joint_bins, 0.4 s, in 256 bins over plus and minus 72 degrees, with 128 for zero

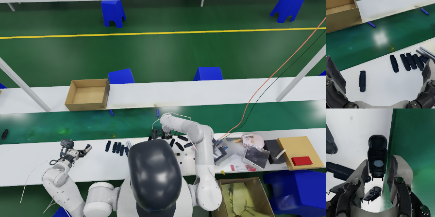R joints 17 -87 -60 -72 7 -36 38, 471 -99 15, 0 0 -100, 100 5 0, 32. L joints 109 -73 -146 -119 19 -49 -66, 351 451 247, 90 -34 -28, -35 -94 0, 126. Camera -102 -30 1280, 56 -3 -83, -6 -100 0

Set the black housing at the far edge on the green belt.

130 128 128 127 129 127 128 37 128 128 128 128 128 128 128 255
